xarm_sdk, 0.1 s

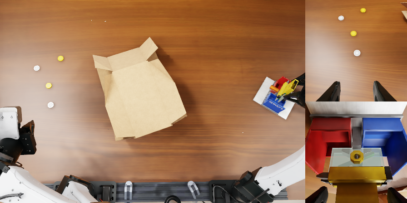R 317 -429 98, 28 46 -84, -83 56 3, 63. L 185 389 192, 74 5 -68, 3 -100 -4, 36. Camera 29 37 896, 30 -1 -95, -1 -100 0
right.set_servo_cartesian([317.2, -428.9, 98.4, 178.0, 32.7, -125.1])
right.set_gripper_position(576)
left.set_servo_cartesian([185.3, 388.6, 192.1, -176.7, -47.4, -0.7])
left.set_gripper_position(333)

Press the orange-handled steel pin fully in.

right.set_servo_cartesian([317.6, -434.5, 124.1, 180.4, 32.3, -123.8])
right.set_gripper_position(580)
left.set_servo_cartesian([187.0, 379.0, 190.9, -180.3, -48.9, 1.0])
